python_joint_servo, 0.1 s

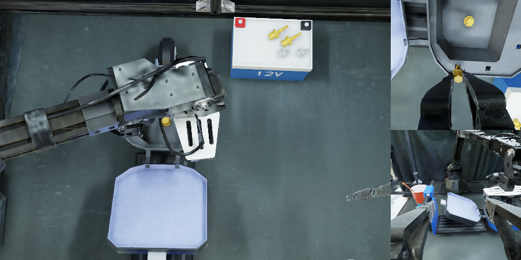R joints -1 -56 68 1 -15 -1, -1 -170 308, 1 100 4, 100 -1 1, 69. L joints 21 26 -15 0 79 -167, 168 16 118, 0 1 -100, 99 12 0, 11. Camera 9 18 883, 19 1 -98, 2 -100 -1
right.servo_j([-0.021, -0.978, 1.188, 0.017, -0.266, -0.015])
right.gripper.move(0.069)
left.servo_j([0.368, 0.448, -0.264, 0.000, 1.380, -2.913])
left.gripper.move(0.011)

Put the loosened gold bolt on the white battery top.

left.servo_j([0.365, 0.449, -0.277, 0.003, 1.388, -2.919])
left.gripper.move(0.000)
